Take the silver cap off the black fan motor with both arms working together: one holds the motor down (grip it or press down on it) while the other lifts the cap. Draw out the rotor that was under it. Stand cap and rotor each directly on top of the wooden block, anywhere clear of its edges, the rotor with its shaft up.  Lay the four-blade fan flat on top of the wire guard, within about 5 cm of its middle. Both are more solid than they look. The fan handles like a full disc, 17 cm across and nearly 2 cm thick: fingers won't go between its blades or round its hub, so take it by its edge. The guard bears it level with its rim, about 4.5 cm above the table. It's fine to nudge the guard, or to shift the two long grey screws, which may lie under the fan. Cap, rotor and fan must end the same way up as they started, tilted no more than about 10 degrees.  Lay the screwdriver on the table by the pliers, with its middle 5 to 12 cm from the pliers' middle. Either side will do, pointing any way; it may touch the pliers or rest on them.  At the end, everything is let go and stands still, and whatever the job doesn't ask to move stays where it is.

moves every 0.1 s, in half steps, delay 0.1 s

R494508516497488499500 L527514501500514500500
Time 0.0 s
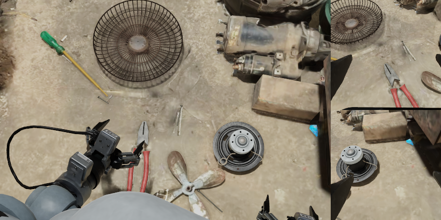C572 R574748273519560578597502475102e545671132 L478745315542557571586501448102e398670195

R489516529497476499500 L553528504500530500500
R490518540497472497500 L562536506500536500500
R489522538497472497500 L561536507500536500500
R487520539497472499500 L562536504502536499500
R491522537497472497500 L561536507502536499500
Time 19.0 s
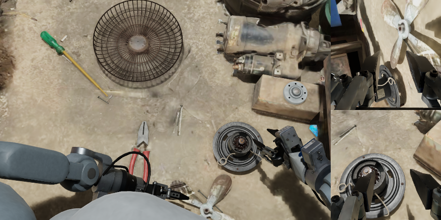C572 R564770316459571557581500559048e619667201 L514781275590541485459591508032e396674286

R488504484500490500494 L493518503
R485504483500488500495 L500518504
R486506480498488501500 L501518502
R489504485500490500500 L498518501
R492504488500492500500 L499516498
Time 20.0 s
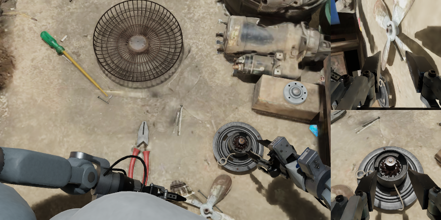C572 R559772310450570551572500570043e619666201 L513788275590541485460591507032e399679284

hold
hold
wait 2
R494508505 L483496492499492498500
R490516511 L464492484499484498500
R483520515 L458502475498482501500
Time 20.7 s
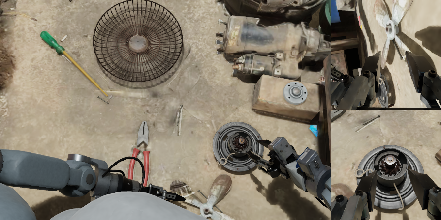C572 R558773311450570551571500570043e619667202 L509788274591540490460591505032e399679282

R484520514 L469508477498484501500
R487520515 L499522489499490498500
R487520515 L516536497
R487518515 L522532505
R486518513 L517524508
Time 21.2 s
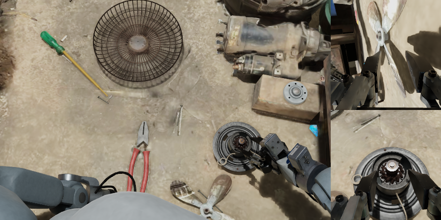C572 R555778314450570551571500570043e616671206 L509794270592540496460592501032e398682278

R490516511500500500490 L519514507
R491512509500500500490 L523510507
R493510508500500500486 L516510506501498502487
R491510509500500500491 L508514507501498502487
R494506507500500500468 L501510506501500502472
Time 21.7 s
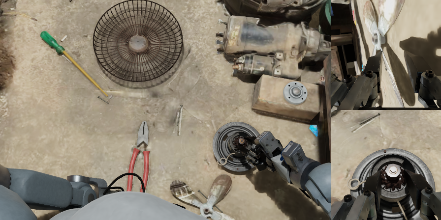C572 R553781316450571550571500570028e614673209 L513797270591540496460592501021e402685277

R497502503500500500472 L499504507500500500478
R499500503500500500484 L499502507500500500481
R496500502500500500492 L498504505501498502481
R496500502500500500492 L498502505501498502481
R496500502500500500491 L498502505
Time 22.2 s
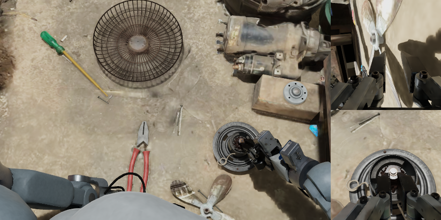C572 R553781316450571550571500570010e614673209 L513797270592540496460592501020e402685277

R496482502 L498482505
R496466502 L500462504
R497432503 L503432505
R499408507 L507412506
R496394511 L509400505501500497483
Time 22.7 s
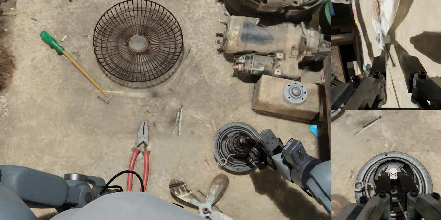C572 R553772315451572549571501570010e617670207 L511787270591542496458591501017e396679279

R493394510e521470470 L512396501500500496484
R493430508e510486478 L513430500500500496484e471468498
R492468506 L510470502501498497484e488492492
R495496498 L504494500
hold
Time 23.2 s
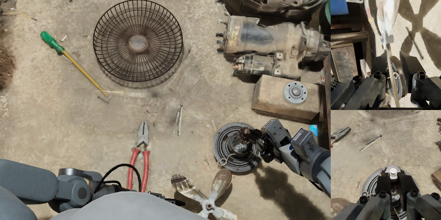C572 R552759316451571550571500570010e620665203 L513775271591541496459591502016e389671280

L503496501
L501496502
L501496502
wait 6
R508500512500508500491 L489494529500492500490
R515500522500514500491 L479490558500484500490
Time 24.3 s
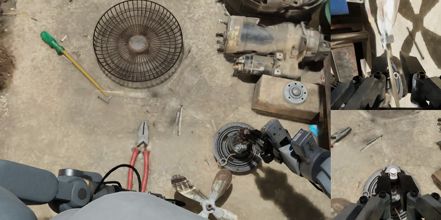C572 R553759317451571551572500569010e620666203 L512774272591541498459591501016e388670280

R514500525500516500491 L476488566500482500490
R510500526500516500491 L477486566499482498490
R512500525500518500491 L477486566501482497490
R510498526501516502491 L475488565502482499490
R510498526501516502491 L475488565500482500490
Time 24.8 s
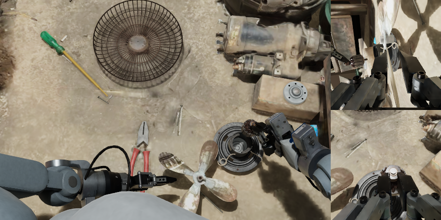C572 R557758323459571558582500557010e618668203 L506771290590541514460591494016e385666280

R514500526500518500491 L474486567500482500490
R514502525500516500491 L477486566502482499490
R511500524500516500491 L475488565502482499490
R513500527500518500491 L475488565500482500490
R512500525500516500491 L476490566500482500490
